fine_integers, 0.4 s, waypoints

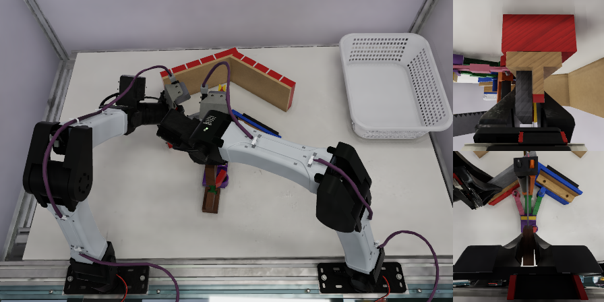R 269 44 143, 63 -6 -77, -10 -99 -1, 22. L 412 126 66, 34 -79 -50, 92 40 0, 22. Camera -177 -14 929, 50 3 -87, 0 -100 -3
26933,4352,14319,29316,-1514,10444,2186,41162,12563,6570,11930,18207,-6856,2188

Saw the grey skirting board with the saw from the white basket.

27088,4589,13700,29211,-1487,10442,0,41179,12590,6585,11918,18215,-6848,0
